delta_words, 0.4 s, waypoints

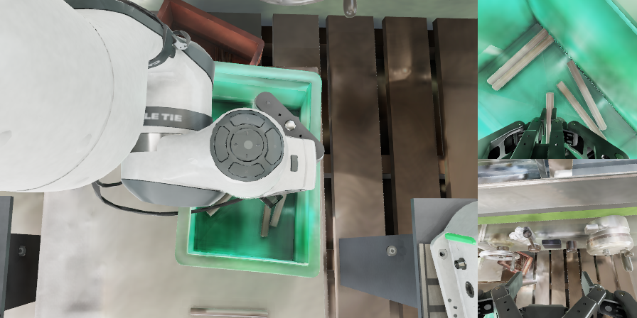R 486 342 345, -2 87 49, 100 4 -4, 89. L 54 779 114, 7 100 6, 69 -1 -72, 12. Camera 809, 5 98 18, 100 -5 0

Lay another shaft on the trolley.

L left 11 up 131 away 28 tipnear 3 ccw 7 tipright 2 close 11
